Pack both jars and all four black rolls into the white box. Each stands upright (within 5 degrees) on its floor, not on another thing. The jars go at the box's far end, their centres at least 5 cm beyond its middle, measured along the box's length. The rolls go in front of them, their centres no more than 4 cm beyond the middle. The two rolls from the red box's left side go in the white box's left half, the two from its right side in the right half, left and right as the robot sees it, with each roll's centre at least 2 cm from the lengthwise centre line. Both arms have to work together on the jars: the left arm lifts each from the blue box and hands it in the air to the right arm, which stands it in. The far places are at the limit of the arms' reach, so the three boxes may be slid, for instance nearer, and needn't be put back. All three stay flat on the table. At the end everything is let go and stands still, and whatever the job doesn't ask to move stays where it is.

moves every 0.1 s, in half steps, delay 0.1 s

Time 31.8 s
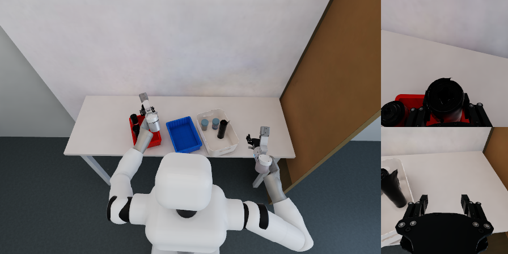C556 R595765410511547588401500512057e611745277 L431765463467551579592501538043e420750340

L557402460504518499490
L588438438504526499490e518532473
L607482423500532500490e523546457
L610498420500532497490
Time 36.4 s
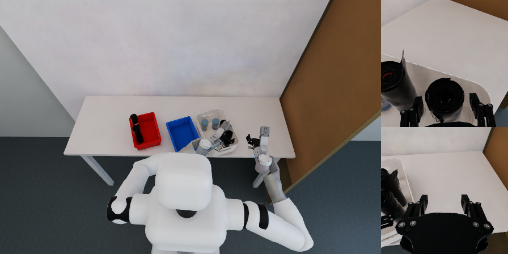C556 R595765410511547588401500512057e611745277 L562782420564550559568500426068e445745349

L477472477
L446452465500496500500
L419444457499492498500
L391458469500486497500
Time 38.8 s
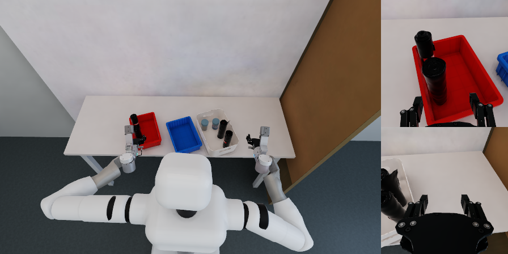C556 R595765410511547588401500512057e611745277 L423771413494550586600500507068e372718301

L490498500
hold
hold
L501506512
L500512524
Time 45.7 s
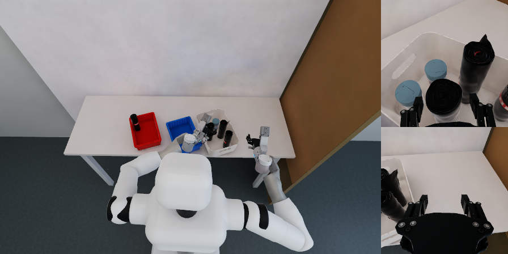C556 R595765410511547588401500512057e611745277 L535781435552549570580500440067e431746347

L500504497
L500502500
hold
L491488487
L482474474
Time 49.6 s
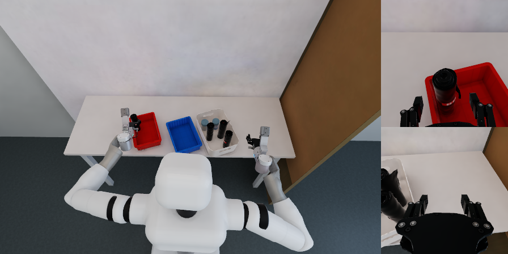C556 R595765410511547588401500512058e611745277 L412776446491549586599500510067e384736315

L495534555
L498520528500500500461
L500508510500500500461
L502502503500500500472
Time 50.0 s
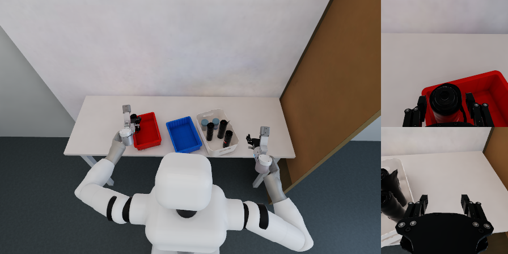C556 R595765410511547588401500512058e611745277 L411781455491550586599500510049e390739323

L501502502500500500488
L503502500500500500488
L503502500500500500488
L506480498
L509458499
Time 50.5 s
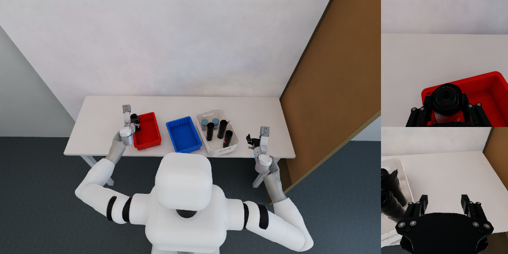C556 R595765410511547588401500512058e611745277 L411781455491550586599500510041e390739323

L519412496
L525380494
L562380488503510500490
L590398478503516500490
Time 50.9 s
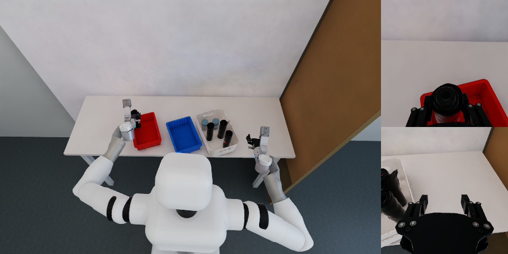C556 R595765410511547588401500512058e611745277 L416766453491551586600500510041e388737324

L617436469503522500490
L630460465504524499490
L636482461502526499490
L638484460499526498490
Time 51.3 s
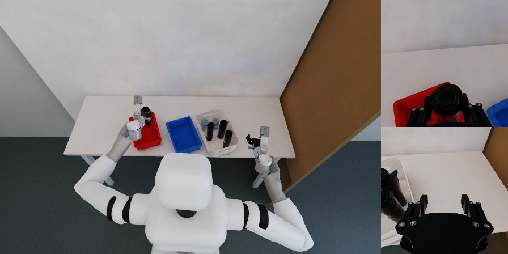C556 R595765410511547588401500512058e611745277 L438754447504550587600501495041e390737326

L636482461499526498490e538528522
L639480461502528499490e543528523
L636480461502526499490
L635482459500526500490
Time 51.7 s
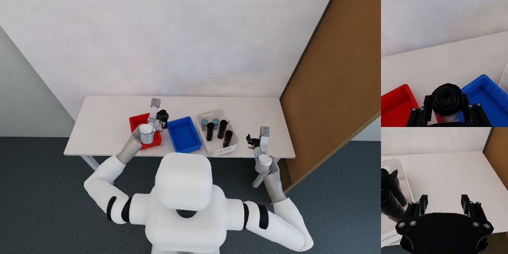C556 R595765410511547588401500512058e611745277 L465752439520550584597500477041e397741331

L636480461502526499490
L635480459502526499490
L635482459500526500490
L635480459500526500490
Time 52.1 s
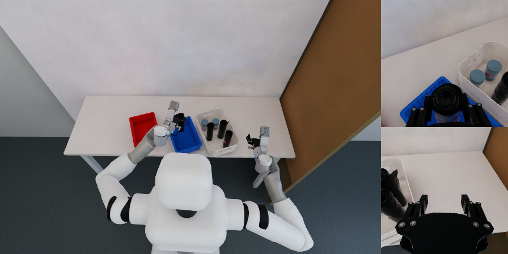C556 R595765410511547588401500512058e611745277 L492749431534550579592500460041e407744337

L634482462502526499490
L633482460502526499490
L633486460500526500490
L635486459500526500490
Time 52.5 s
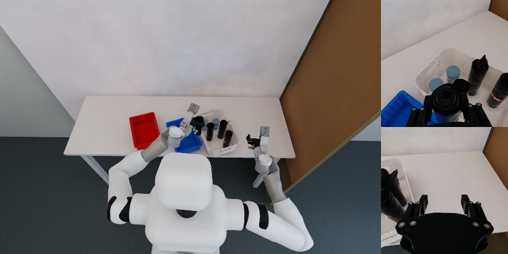C556 R595765410511547588401500512058e611745277 L519746423548550572583500444041e420745345

L614528467500522500490
L595568472500518500490
L549612483500510503490
L518626490
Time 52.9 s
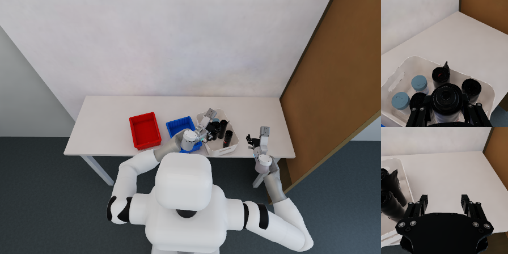C556 R595765410511547588401500512058e611745277 L540753417559549565574500433041e429744348

L496608498
L494578499
L498534501
L497514500
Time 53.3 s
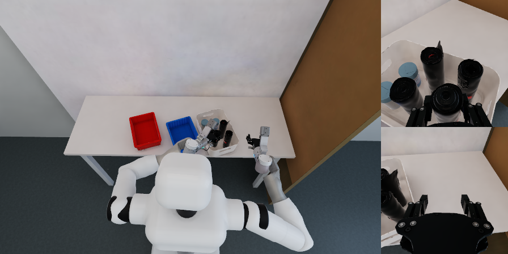C556 R595765410511547588401500512058e611745277 L542771416559550564573501432041e428748345

hold
hold
L498512501
L498524501
L497540500
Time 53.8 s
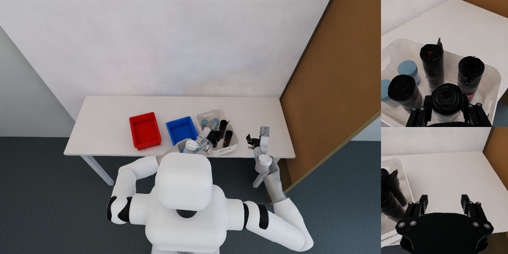C556 R595765410511547588401500512058e611745277 L542772416559549564573501432041e428748344

L496546498
L496540498
L497532500
L498516501500500500528
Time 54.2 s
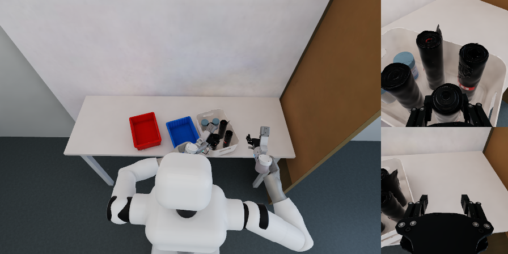C556 R595765410511547588401500512058e611745277 L541780416559550564573501432041e428749343

L500508500500500500528
L500504500500500500522
L499504498498500501506
hold
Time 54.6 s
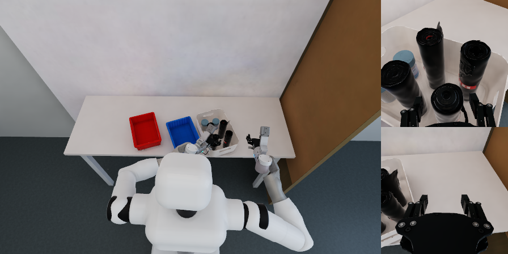C556 R595765410511547588401500512058e611745277 L541781416559549564573501432067e428750343

hold
hold
hold
L494490492
L486482483
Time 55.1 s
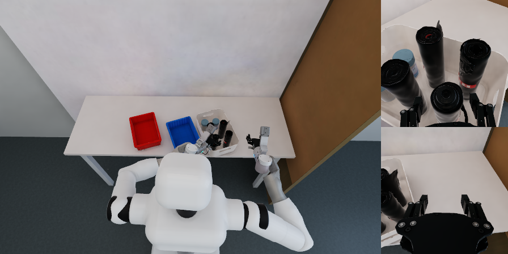C556 R595765410511547588401500512058e611745277 L541781416559550564573501432068e427750342

L469462470
L458450458
L457440452
L457440452
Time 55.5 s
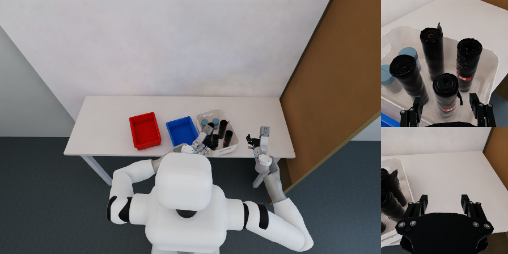C556 R595765410511547588401500512058e611745277 L535774409558550564573501432068e421750340

L465454464
L476468476
L486486488
L495494496
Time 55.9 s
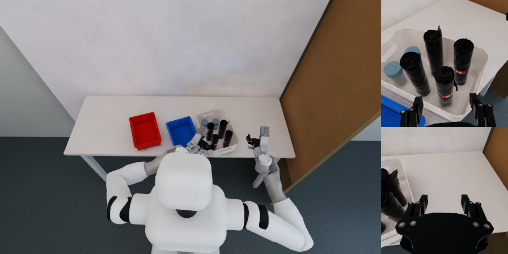C556 R595765410511547588401500512058e611745277 L529766402559550564573500432068e415749338

hold
hold
hold
hold
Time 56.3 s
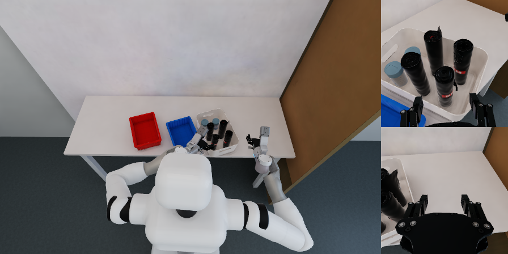C556 R595765410511547588401500512058e611745277 L529765402559550564573500432068e415749337

hold
hold
hold
hold
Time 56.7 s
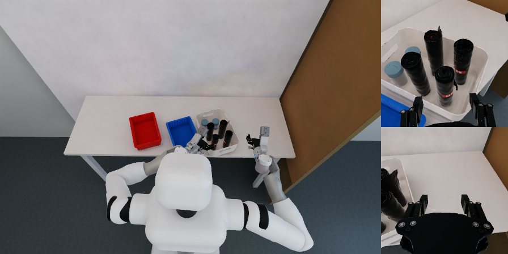C556 R595765410511547588401500512058e611745277 L528765402559550564573500432068e415749337

hold
hold
hold
hold
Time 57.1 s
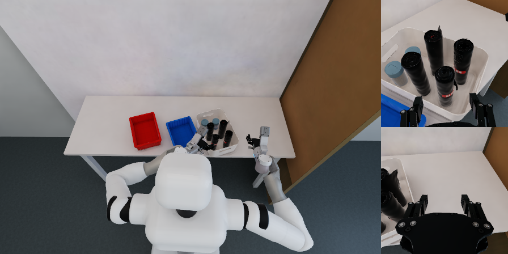C556 R595765410511547588401500512058e611745277 L528765402559550564573501432068e414749337

done
